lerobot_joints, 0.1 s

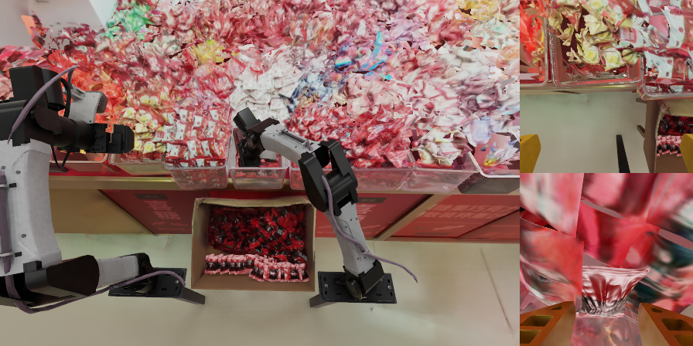R joints 37 133 106 -43 -9 114, 402 40 37, 16 33 -93, -95 -22 -24, 40. L joints 13 76 98 -83 6 12, 276 343 328, 51 1 -86, -1 -100 -2, 94. Camera -92 -38 835, 49 2 -87, 2 -100 -1
{"right_j1.pos": 37.2, "right_j2.pos": 133.1, "right_j3.pos": 105.7, "right_j4.pos": -43.3, "right_j5.pos": -8.8, "right_j6.pos": 113.8, "right_grip.pos": 43, "left_j1.pos": 12.5, "left_j2.pos": 75.7, "left_j3.pos": 98.5, "left_j4.pos": -82.9, "left_j5.pos": 6.0, "left_j6.pos": 12.0, "left_grip.pos": 100}

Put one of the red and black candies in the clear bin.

{"right_j1.pos": 37.1, "right_j2.pos": 133.2, "right_j3.pos": 106.3, "right_j4.pos": -43.7, "right_j5.pos": -8.8, "right_j6.pos": 113.8, "right_grip.pos": 48, "left_j1.pos": 12.5, "left_j2.pos": 75.7, "left_j3.pos": 98.5, "left_j4.pos": -82.9, "left_j5.pos": 6.0, "left_j6.pos": 12.0, "left_grip.pos": 100}
